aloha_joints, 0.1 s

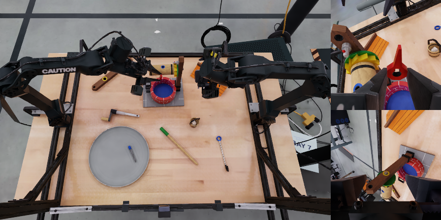R joints -5 80 75 -56 34 -23, 122 -152 247, 60 36 -72, -76 -2 -65, 79. L joints 21 87 64 -9 18 35, 107 17 232, -1 -87 -49, -91 21 -35, 22. Camera -304 6 933, 36 -2 -93, -2 -100 2
[0.368, 1.516, 1.125, -0.151, 0.321, 0.613, 0.27, -0.085, 1.399, 1.301, -0.985, 0.589, -0.407, 0.99]

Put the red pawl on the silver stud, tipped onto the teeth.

[0.425, 1.593, 1.150, -0.025, 0.375, 0.413, 0.00, -0.085, 1.399, 1.301, -0.985, 0.589, -0.407, 1.00]
